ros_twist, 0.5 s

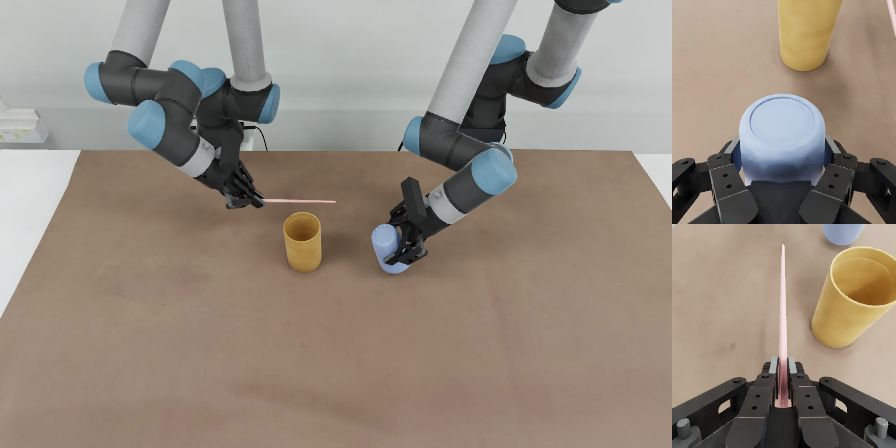R 444 -208 118, -4 58 -81, 100 7 0, 7. L 543 83 86, 5 -59 -80, -100 -8 0, 65. Camera 1052 -37 870, -58 1 -81, 0 100 1

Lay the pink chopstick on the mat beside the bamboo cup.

right_twist: {linear: {x: -0.011, y: 0.005, z: -0.053}, angular: {x: 0.00, y: 0.00, z: 0.00}}
right_gripper: {position: 0.000}
left_twist: {linear: {x: -0.016, y: -0.056, z: -0.002}, angular: {x: -0.36, y: -0.03, z: 0.00}}
left_gripper: {position: 0.025}
